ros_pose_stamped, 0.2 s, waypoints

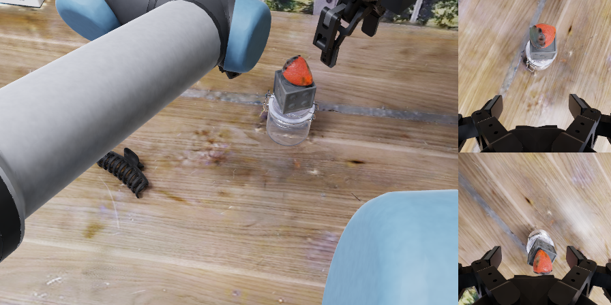R 674 -89 257, 0 0 -100, -78 62 0, 85. L 671 91 222, 14 -31 -94, -91 -41 0, 85. Camera 97 3 796, 56 8 -83, 14 -99 0
right_pose: {position: {x: 0.6740, y: -0.0890, z: 0.2569}, orientation: {x: 0.435, y: -0.901, z: 0.000, w: 0.002}}
right_gripper: {position: 0.0847}
left_pose: {position: {x: 0.6707, y: 0.0910, z: 0.2216}, orientation: {x: 0.826, y: -0.536, z: 0.147, w: 0.095}}
left_gripper: {position: 0.0848}

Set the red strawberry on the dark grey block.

right_pose: {position: {x: 0.6740, y: -0.0902, z: 0.2600}, orientation: {x: 0.434, y: -0.901, z: 0.001, w: 0.000}}
right_gripper: {position: 0.0850}
left_pose: {position: {x: 0.6708, y: 0.0910, z: 0.2214}, orientation: {x: 0.825, y: -0.537, z: 0.148, w: 0.094}}
left_gripper: {position: 0.0847}
